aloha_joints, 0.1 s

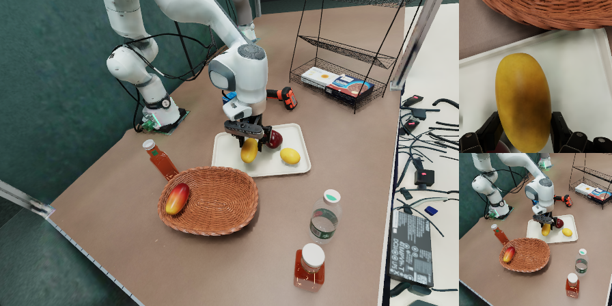R joints 8 23 -16 -121 4 137 72, 537 -90 70, -12 -4 -99, -98 -14 13, 56. Camera 824 -542 635, -46 51 -73, 86 46 -21
[0.131, 0.398, -0.279, -2.105, 0.077, 2.398, 1.253, 0.82]

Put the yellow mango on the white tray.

[0.110, 0.456, -0.252, -2.072, 0.126, 2.421, 1.227, 0.22]
